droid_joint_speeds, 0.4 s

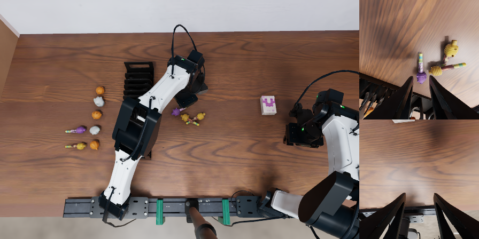R joints -23 84 58 -65 0 -18, 215 -349 121, 0 0 -100, -11 -99 0, 50. L joints -28 132 110 -67 2 30, 386 29 71, -1 -1 -100, -86 -51 1, 30. Camera 19 36 899, 34 1 -94, 0 -100 -1

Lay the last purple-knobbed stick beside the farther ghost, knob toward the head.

[0.00, 0.00, 0.00, 0.00, 0.00, 0.00, 0.46, 0.00, 0.10, -0.29, 0.41, -0.01, -0.11, 0.68]
